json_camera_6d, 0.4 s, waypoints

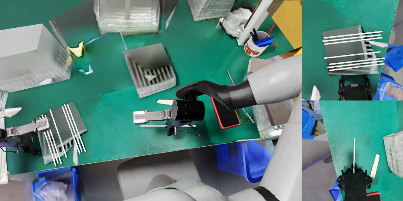R 65 99 822, -15 28 95, 1 -96 28, 4. L -466 168 855, 13 25 96, 36 89 -28, 70. Camera 860, -5 -28 -96
{"right": {"position": [0.065, 0.099, 0.822], "rotation": [-0.988, -0.052, -0.143, 0.009, -0.959, 0.284], "gripper": 0.004}, "left": {"position": [-0.466, 0.168, 0.855], "rotation": [0.926, -0.378, -0.022, 0.357, 0.891, -0.282], "gripper": 0.070}}

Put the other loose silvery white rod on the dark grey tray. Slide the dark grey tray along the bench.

{"right": {"position": [0.056, 0.094, 0.815], "rotation": [-0.985, -0.118, -0.129, 0.079, -0.959, 0.273], "gripper": 0.000}, "left": {"position": [-0.439, 0.157, 0.856], "rotation": [0.927, -0.375, -0.028, 0.353, 0.893, -0.281], "gripper": 0.071}}
